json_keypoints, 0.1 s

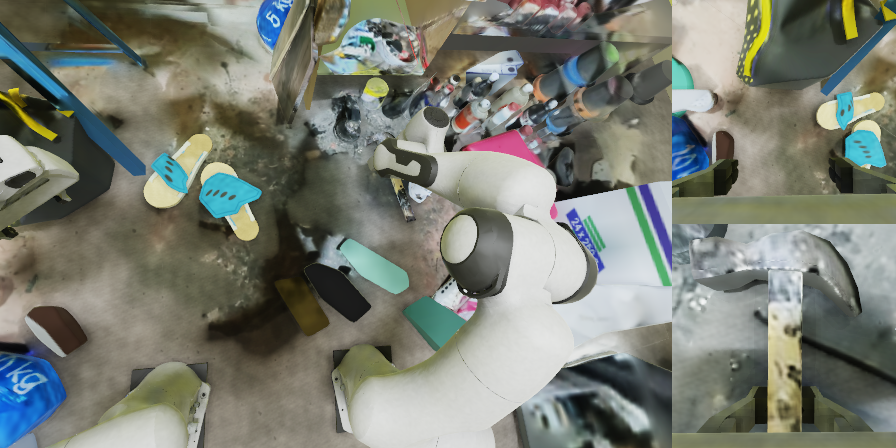R 627 -385 20, 0 0 -100, 28 -96 0, 24. L 380 400 282, -1 0 -100, 69 -73 -1, 78. Camera 235 -3 851, 22 -21 -95, -4 -98 21
{"right": {"points": [627.4, -385.2, 139.6, 621.2, -364.4, 19.5, 633.5, -406.4, 19.6]}, "left": {"points": [380.4, 399.2, 402.3, 413.3, 364.0, 281.9, 346.1, 435.4, 282.6]}}

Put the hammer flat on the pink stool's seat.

{"right": {"points": [610.1, -375.0, 201.4, 606.6, -365.8, 81.3, 613.9, -384.5, 81.4]}, "left": {"points": [380.3, 399.1, 402.2, 413.1, 363.9, 281.9, 346.0, 435.2, 282.6]}}
